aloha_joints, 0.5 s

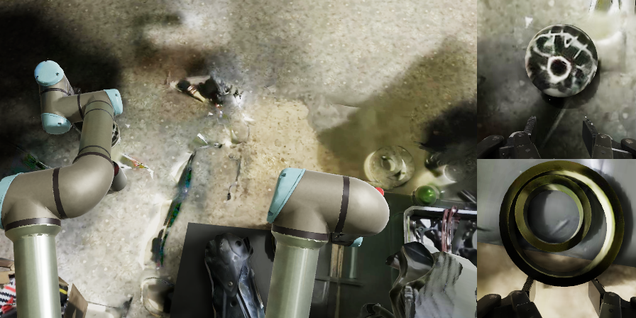R joints 88 -19 100 -169 -91 -12, 546 -112 21, -6 -1 -100, -18 98 0, 62. L joints 109 -4 37 -127 -89 -63, 772 637 96, 4 4 -100, -99 13 -3, 56. Camera 60 -14 1724, 37 5 -93, 14 -99 0
[1.896, -0.064, 0.640, -2.210, -1.546, -1.096, 0.64, 1.536, -0.325, 1.744, -2.944, -1.588, -0.201, 0.71]

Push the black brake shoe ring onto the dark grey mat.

[1.896, -0.064, 0.640, -2.210, -1.546, -1.096, 0.64, 1.489, -0.329, 2.020, -3.234, -1.593, -0.282, 0.71]
